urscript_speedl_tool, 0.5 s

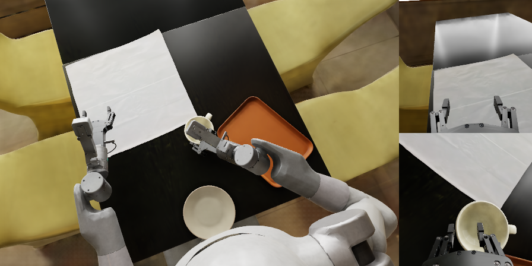R -7 907 243, -57 70 42, 44 -16 88, 36. L -328 847 311, -20 26 95, 98 2 20, 70. Camera 1009, 0 96 28, 100 0 0

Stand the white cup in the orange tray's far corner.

speedl(in_tool([0.003, -0.017, 0.007, 0.04, 0.00, -0.05]), a=5) # right
rq_move(129) # right
speedl(in_tool([0.000, 0.000, 0.000, 0.00, 0.00, 0.00]), a=5) # left
rq_move(0) # left
